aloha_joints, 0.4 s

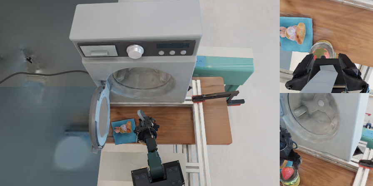R joints 15 -6 57 5 30 -5, 197 54 113, 14 6 -99, 25 -97 -2, 48. Camera -2 0 923, 41 10 -91, 5 -99 -9
[0.258, -0.110, 0.994, 0.091, 0.515, -0.084, 0.99]

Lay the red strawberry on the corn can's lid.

[-0.068, -0.125, 0.876, 0.067, 0.690, -0.078, 1.00]
